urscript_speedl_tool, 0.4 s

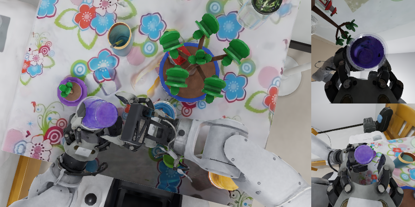R -86 635 13, -94 23 25, 29 13 95, 85. L -107 656 18, 52 -33 78, -79 -53 31, 77. Camera 849, 2 100 6, 100 -2 0

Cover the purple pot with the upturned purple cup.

speedl(in_tool([0.000, 0.000, 0.025, 0.00, 0.00, 0.00]), a=5) # right
rq_move(74) # right
speedl(in_tool([0.000, 0.000, 0.000, 0.00, 0.00, 0.00]), a=5) # left
rq_move(108) # left
